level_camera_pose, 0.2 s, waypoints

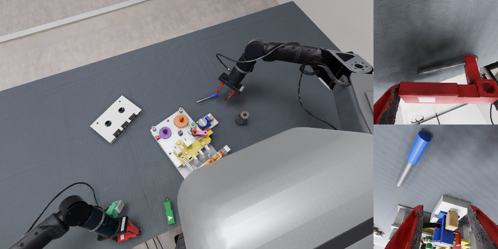R 155 696 420, -34 91 -25, 81 14 -57, 40. L -211 739 -121, 44 81 -38, 89 -35 29, 80. Camera 773, 0 93 38, 100 0 0
R539674355466591475581514443040 L447685220544581462589465529080

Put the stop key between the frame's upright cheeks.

R540677363461590479557506418041 L447685220544581462589465529039
